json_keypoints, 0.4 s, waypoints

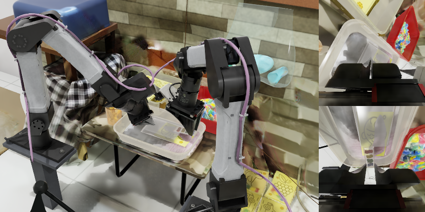R 236 -108 68, 0 13 -99, 100 -6 -1, 26. L 244 40 41, 75 -8 -66, 41 -73 55, 0. Camera -569 -419 721, 74 39 -55, 48 -88 1
{"right": {"points": [236.3, -123.5, 186.9, 212.7, -106.4, 68.2, 259.0, -108.9, 67.7]}, "left": {"points": [154.4, 48.5, 120.2, 248.4, 32.2, 46.7, 240.2, 46.8, 35.7]}}

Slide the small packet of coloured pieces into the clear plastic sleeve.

{"right": {"points": [236.2, -122.6, 187.1, 214.3, -106.3, 68.3, 257.2, -108.8, 67.8]}, "left": {"points": [148.1, 66.1, 118.6, 239.7, 50.6, 42.0, 231.4, 65.6, 31.7]}}
